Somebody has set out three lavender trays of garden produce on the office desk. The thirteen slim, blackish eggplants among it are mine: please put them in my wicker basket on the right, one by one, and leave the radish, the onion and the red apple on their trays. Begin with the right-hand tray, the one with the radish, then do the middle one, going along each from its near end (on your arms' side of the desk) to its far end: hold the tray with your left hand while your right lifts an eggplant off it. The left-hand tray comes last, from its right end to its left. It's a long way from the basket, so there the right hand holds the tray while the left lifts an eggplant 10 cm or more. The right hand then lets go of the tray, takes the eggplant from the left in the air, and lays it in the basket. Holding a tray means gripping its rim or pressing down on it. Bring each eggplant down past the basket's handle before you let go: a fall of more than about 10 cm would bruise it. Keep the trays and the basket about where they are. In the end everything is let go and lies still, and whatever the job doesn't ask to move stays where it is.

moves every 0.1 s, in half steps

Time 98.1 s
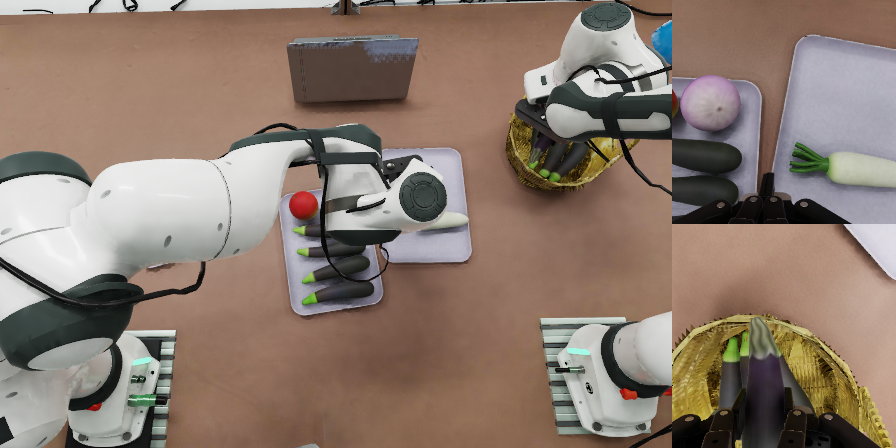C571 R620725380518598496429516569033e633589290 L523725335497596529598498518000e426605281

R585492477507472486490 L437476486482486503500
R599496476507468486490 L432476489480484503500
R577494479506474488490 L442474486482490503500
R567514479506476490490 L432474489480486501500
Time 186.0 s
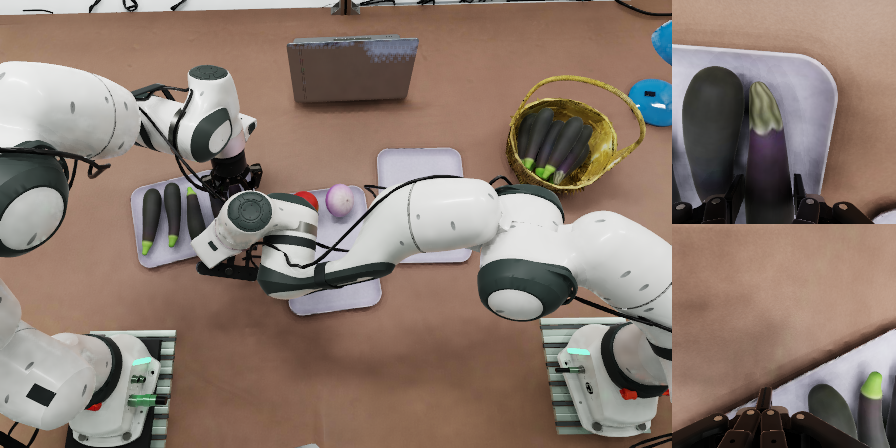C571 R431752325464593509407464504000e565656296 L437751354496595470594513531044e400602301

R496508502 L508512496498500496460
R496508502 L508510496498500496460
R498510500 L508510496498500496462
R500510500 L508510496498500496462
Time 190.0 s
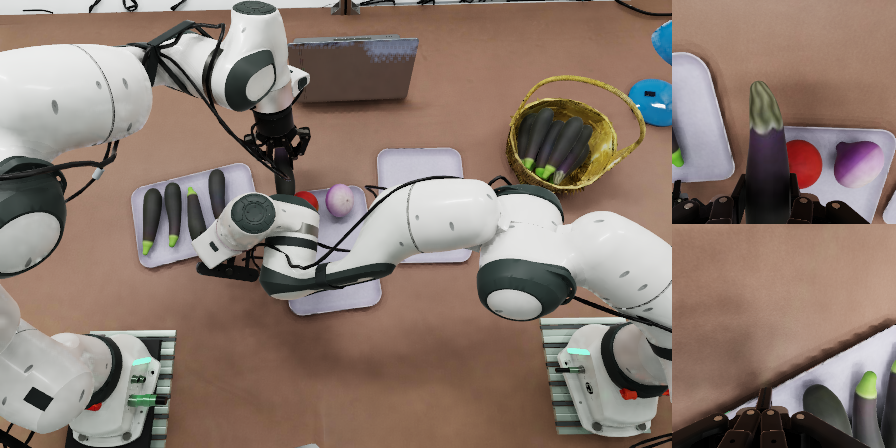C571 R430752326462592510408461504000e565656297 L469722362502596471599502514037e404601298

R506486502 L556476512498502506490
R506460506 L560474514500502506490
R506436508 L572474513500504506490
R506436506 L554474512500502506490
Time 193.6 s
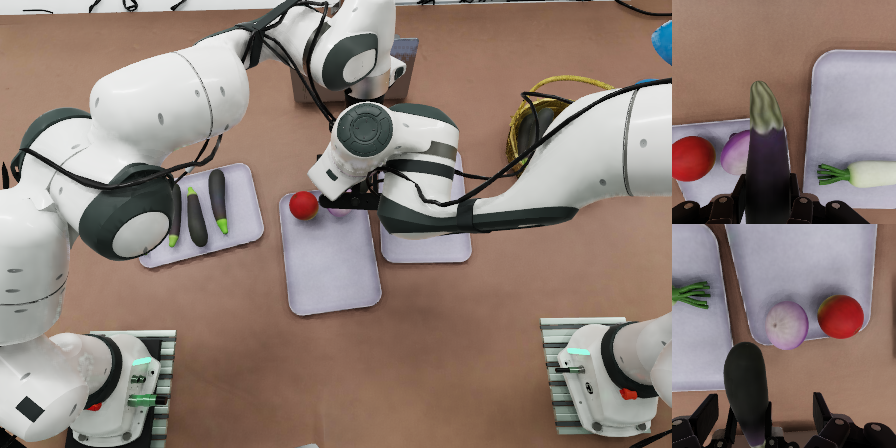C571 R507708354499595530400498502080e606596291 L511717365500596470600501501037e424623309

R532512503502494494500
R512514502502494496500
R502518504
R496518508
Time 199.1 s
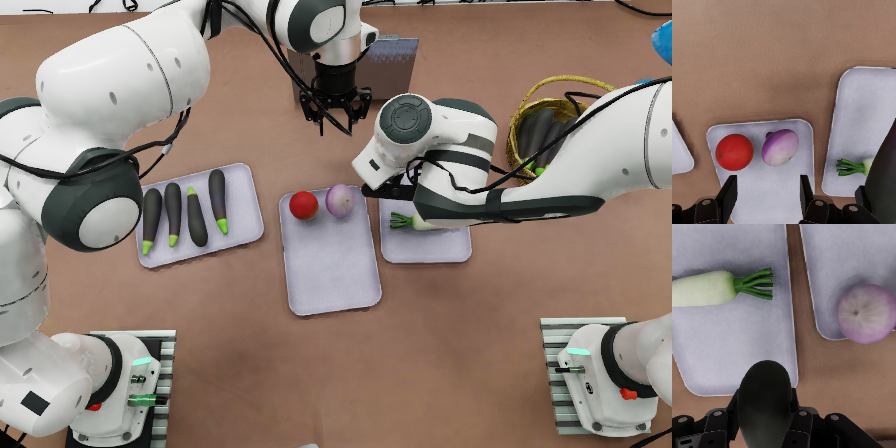C571 R532717360510596526401507511040e613593290 L496704373500595470600501503055e416616309

R594498494496512492490 L438506496
R596496494496514494490 L436506494502496498500
R600496492496514492490 L436508494
R614498494494516492490 L432512493
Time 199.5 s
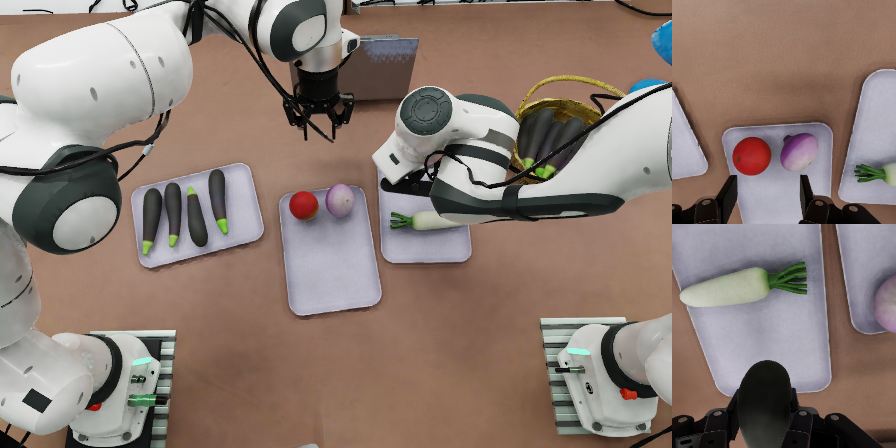C571 R543717361515596524402511517040e616591287 L488707372499595470600502504055e412611307

R592498494496512494490 L446506496
R596496494496514494490 L444506496502496494500
R600496492496514492490 L440508496502496494500
R610496492494516492490 L434512493500496494500
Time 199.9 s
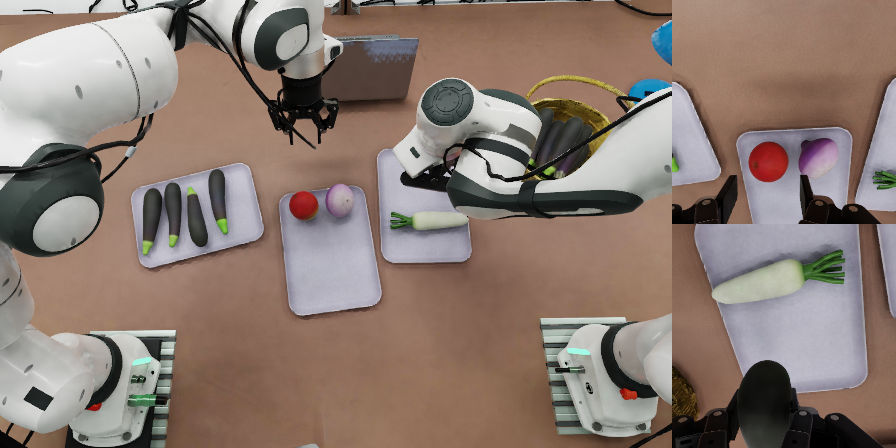C571 R555717362520596521404515523040e620589284 L480711372499596471600503504055e408608305

R590496491496512494490 L446504494500496494500
R592496492496514494490 L446504494500496494500
R598496490496514492490 L444506494502494494500
R608496490494516492490 L438510494502494492500
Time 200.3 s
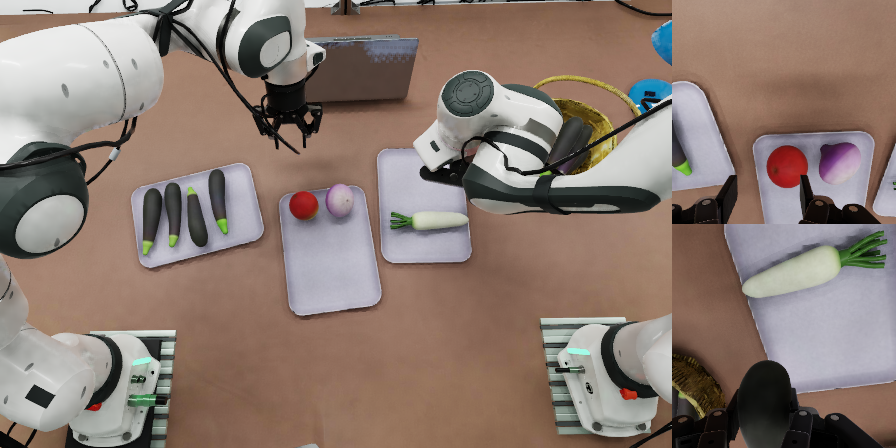C571 R567716362524595518406519528040e623587282 L472714371498595470600503505055e405605303

R588496491496512494490 L450504494502496492500
R590496491496514494490 L448502494500496492500
R596496490496514494490 L444504494500496492500
R606496490494516492490 L438508496502494492500
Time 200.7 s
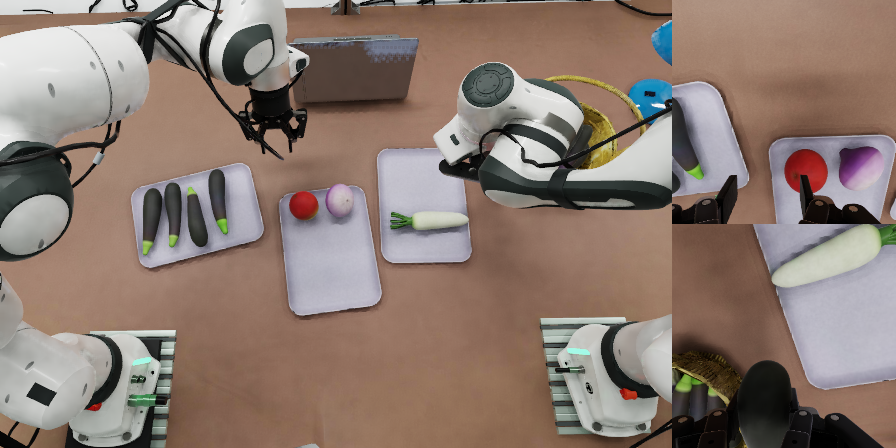C571 R579716363529595515409523534040e625587280 L464718370499595470600503506055e402603302

R586496489496512494490 L452504498502494492500
R589496487496514494490 L450504496502494494500
R593498488496514494490 L446504496502494494500
R607498488496516494490 L440508496502494494500
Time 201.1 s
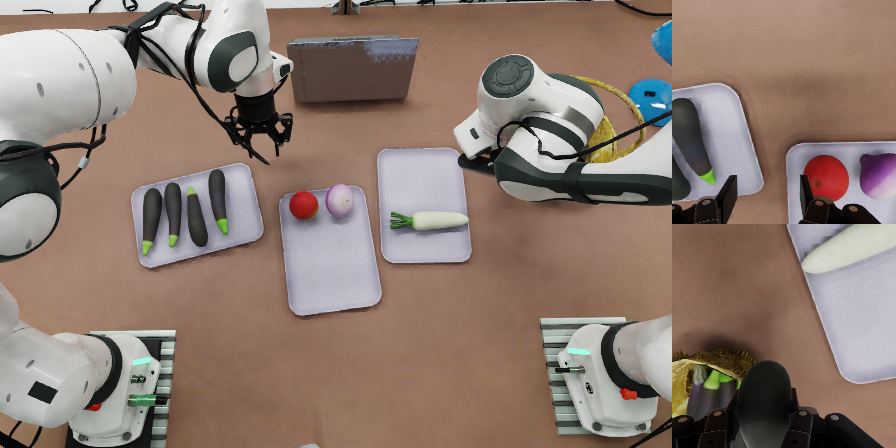C571 R590716364533594511412526539040e627586278 L456721369499595470600503508055e400601300

R587498487496512496490 L452502498502496492500
R589496487496512494490 L448502498502496492500
R593496488496514492490 L446504498502496492500
R605498488496516492490 L438508496502494492500
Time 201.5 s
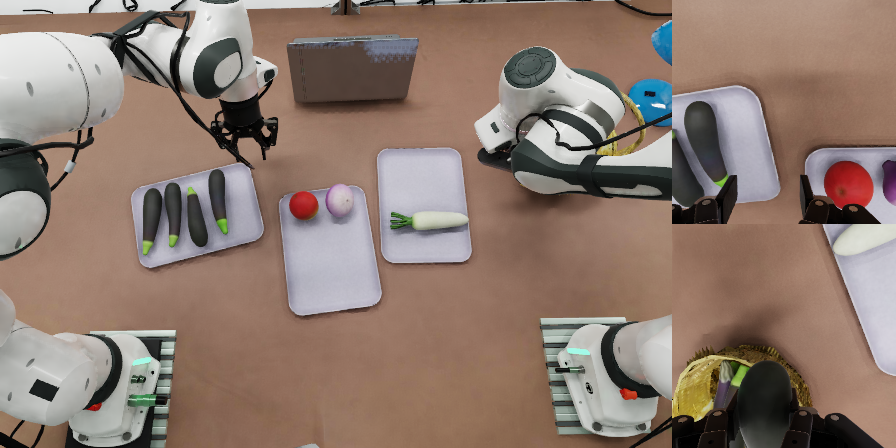C571 R601716364536593506415530544040e630585277 L448724369499595470600503508055e398600299

R584498489498512494490 L452502496502494492500
R590500489498510492490 L450502496502494492500
R596500490498512490490 L448502498504494494500
R608500490498512488490 L440506498504494494500
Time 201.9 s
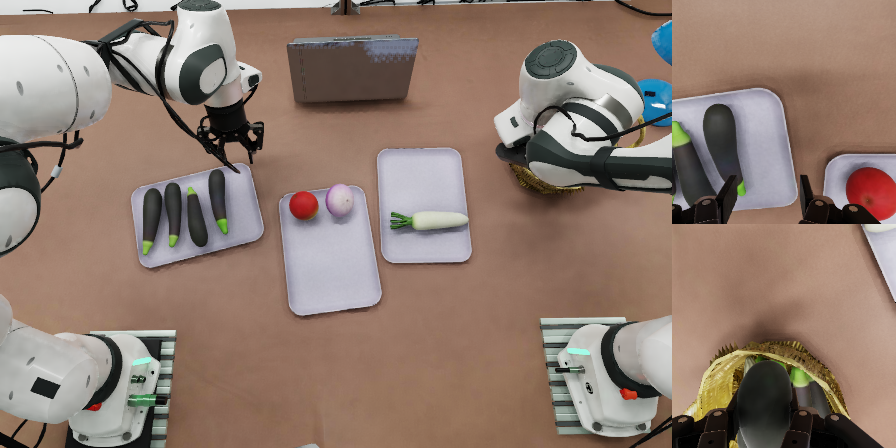C571 R612717364538592501419533549040e631585277 L441727368500595469600503509055e395599299

R590498493498508490490 L454502498504494494500
R592498494498508490490 L450504498504496494500
R598498494498510490490 L446504498504496494500
R610500494498512488490 L438508500504496494500
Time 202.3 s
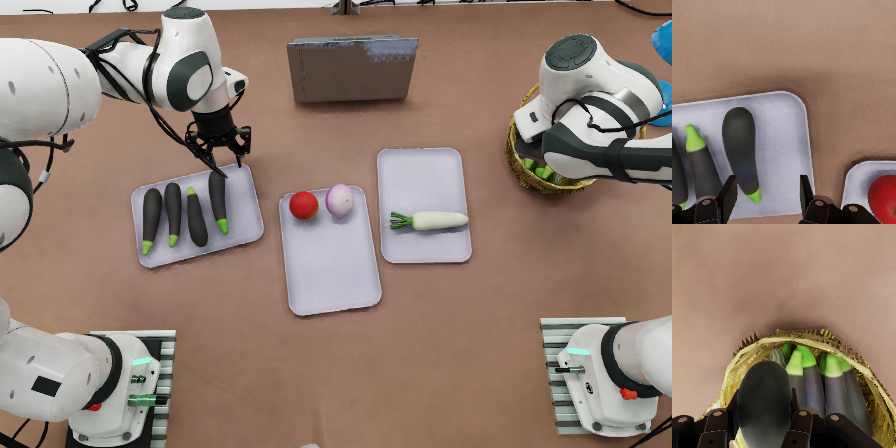C571 R624718365541591497423536553040e633585278 L434731367500595469599503511055e394598298

R590500493500508490490 L450502500504496494500
R586516499500508490490 L446502498504494494500
R582530503500508490490 L444504496504494494500
R570534505500506490490 L452502496504496494500
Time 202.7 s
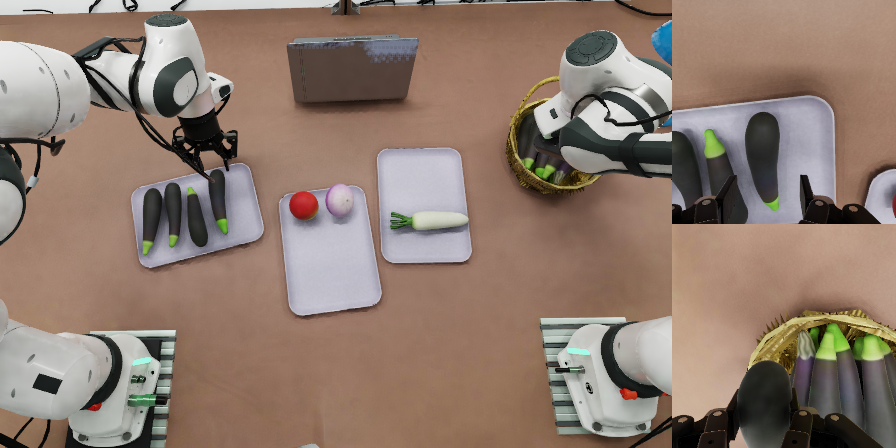C571 R635718365544590494427539556040e634585279 L426734366501595469599503512055e392597298

R558558514500506492490 L468496495504496494500
R541580522502504494490 L484490495504496494500
R533588523504502496490 L494484498504498494500
R529588521504502496490 L498482502504498494500
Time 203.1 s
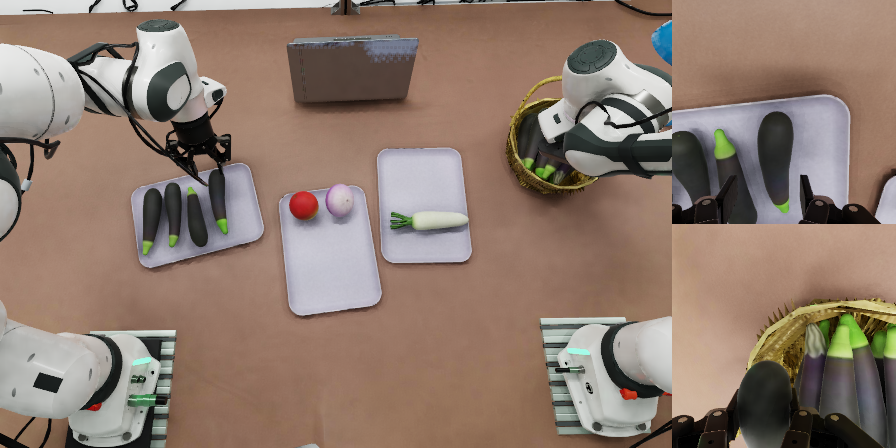C571 R640726366545589494428540557040e634587285 L423735365501595469599503512055e391597297

R525566515504502496490 L498482504504498494500
R522544511504502496490 L498484504504498494500
R518524511504502496514 L498484504504498494500
R516512511504502496511 L498486504504496494500
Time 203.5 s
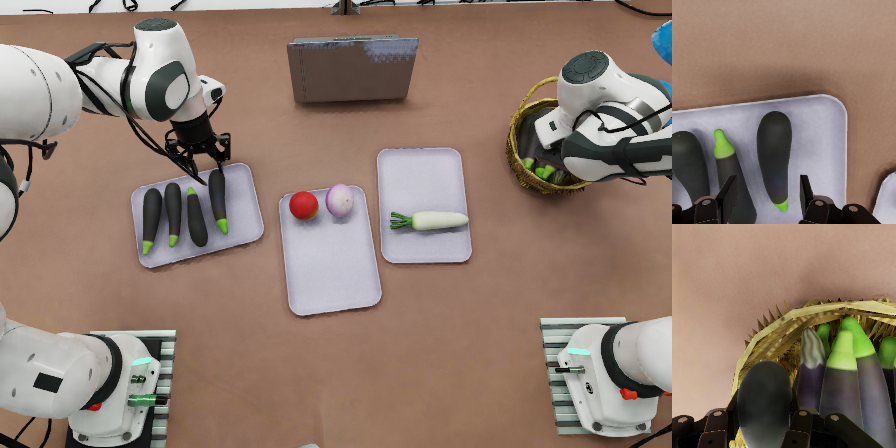C571 R642732367545589493429541557041e633589290 L423734365502595470599501512055e391596297

R518506507504502496511 L496490502
R520504503504502496509 L498496500
R520476493
R521448485
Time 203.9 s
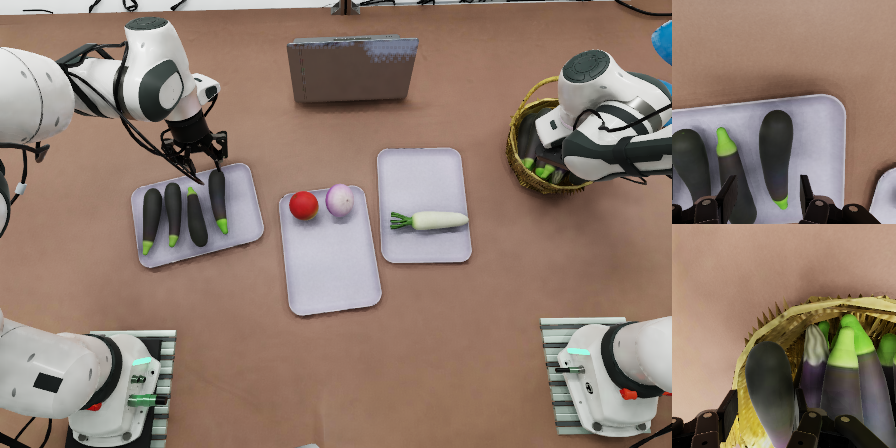C571 R642732367545589493429540557052e633589290 L422732365504596471599500514055e390595295

R499426484502502498500 L504504502
R477412481 L504502502
R459418478500500504500 L504502502
R435442480500498506500 L502502502
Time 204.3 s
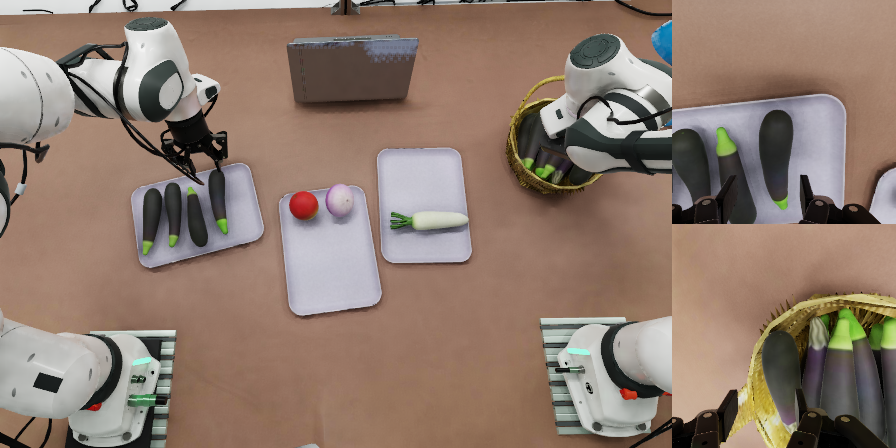C571 R639721367544589494429539558052e634586282 L422733365504596471599500514056e390595295

R421466481502498508500 L502502502
R413484483502498508500 L502502502
R431494483500500506500 L502502502
R431496483500502506500 L502502502
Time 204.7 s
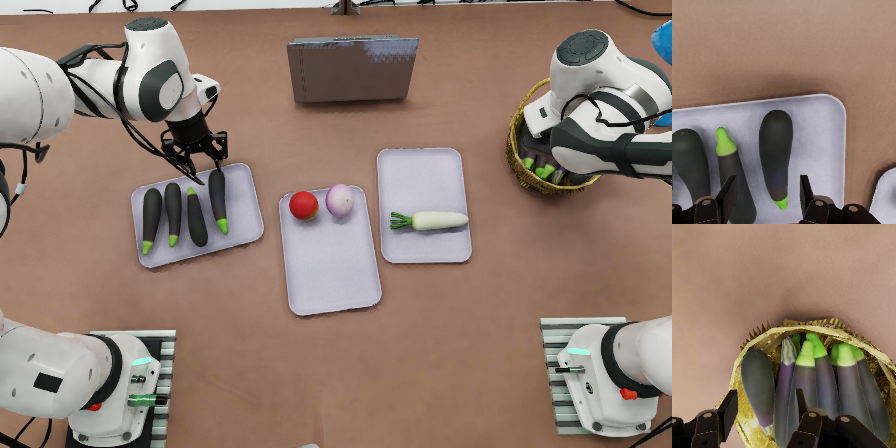C571 R626718365540592496425535556052e633585278 L423733365504596471599500514056e390595295

R427496485502504508500 L502502502
R415494485502504508500 L502502502
R431496485502504506500 L502502502
R427498485502504506460 L502502502
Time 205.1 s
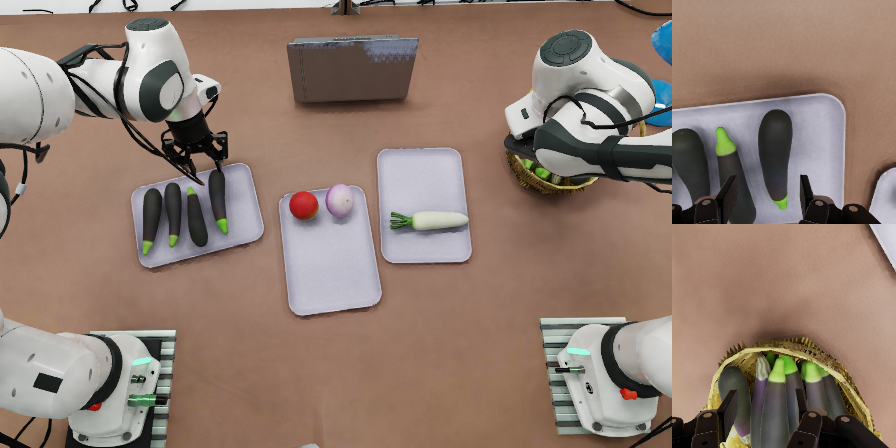C571 R614717364536593498422531555052e632585277 L423733365504596471599500514056e390595295

R425500485502506508460 L502502504
R415502485502506510460 L500502504
R430504487502506506463 L500502504
R426508487502506506479
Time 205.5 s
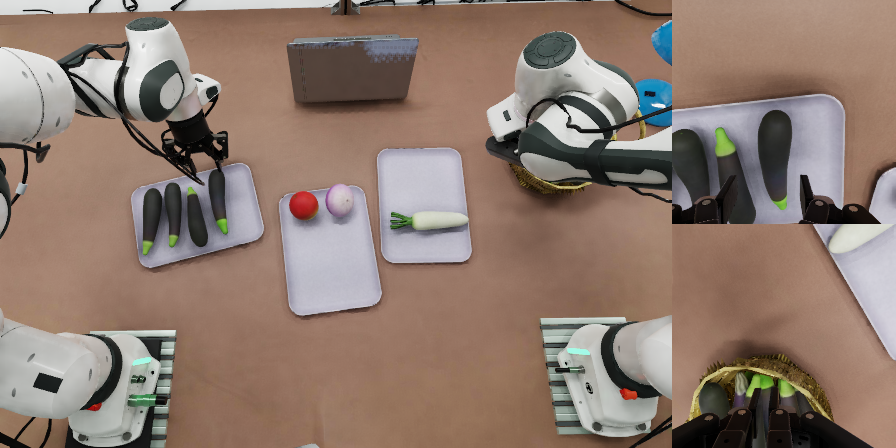C571 R603716362531595499421527555006e630585277 L423733365504596471599500514056e390595295

R420512487502506508488
R408516489502506510500
R422518493502504508500
R420522493502504510500
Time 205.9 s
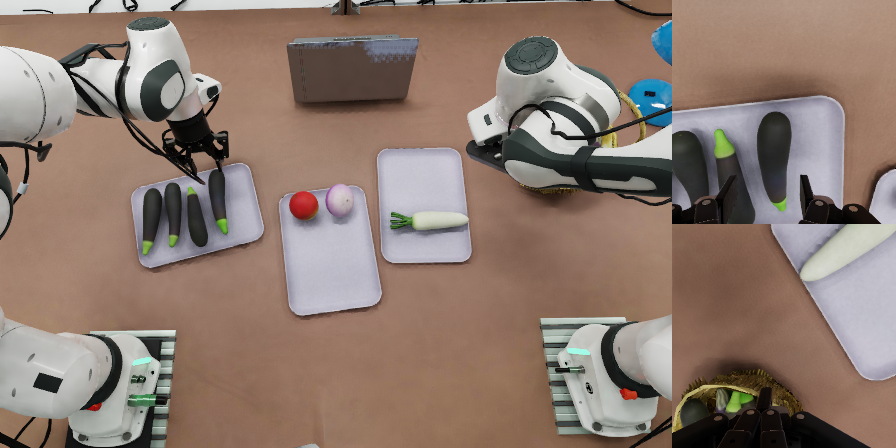C571 R591715360527596501419523554000e629585277 L423733366504596471599500514056e390596295

R414526493502506510500
R404528490502506512500
R420526493502506508500
R418528491502506510500
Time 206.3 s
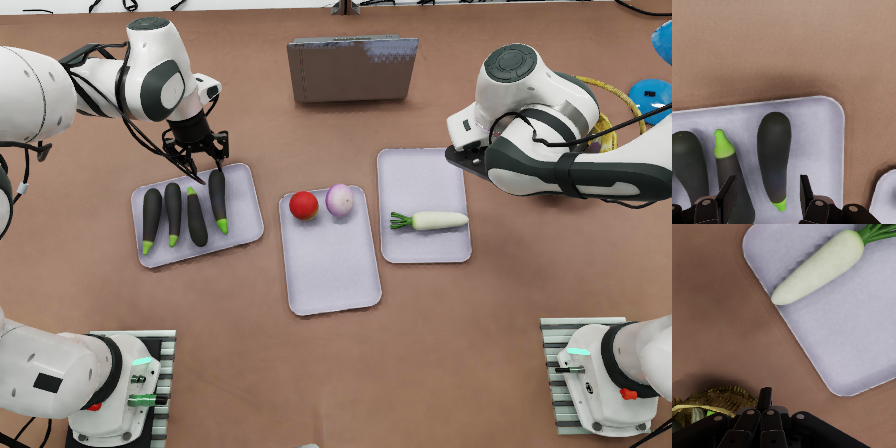C571 R579717358523597502418518554000e626586279 L423733366504596471599500514056e390596295

R414528491502506510500
R404530488502504512500
R420526491500504510500
R416528491500506510500
